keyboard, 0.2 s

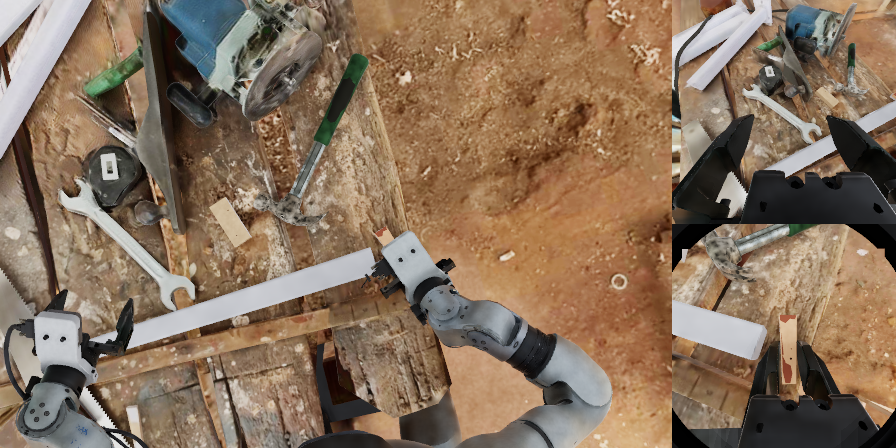R 93 1170 40, -38 75 54, 83 1 56, 17. L -301 1042 -29, 16 58 80, 99 -8 -14, 82. Camera 1195, 1 100 7, 100 -1 0

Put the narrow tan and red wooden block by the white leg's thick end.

R> f4 x17
